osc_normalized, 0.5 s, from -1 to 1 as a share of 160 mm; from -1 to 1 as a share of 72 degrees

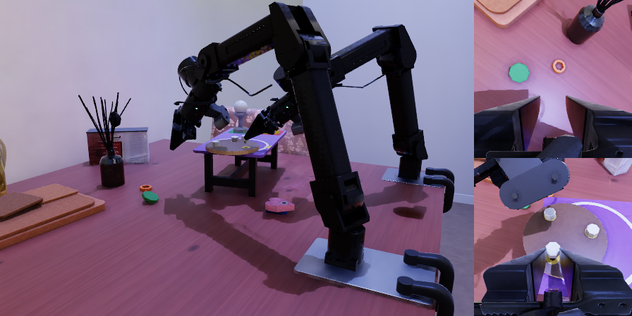R 326 96 162, 74 28 -62, 36 -93 0, 18. L 482 204 144, 55 9 -83, 58 -75 31, 32. Camera -182 944 362, 52 -81 -25, -84 -54 0

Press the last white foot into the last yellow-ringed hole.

[-0.003, -0.003, -0.040, 0.000, 0.000, 0.000, 1.00, 0.000, 0.000, 0.000, 0.000, 0.000, 0.000, 0.25]
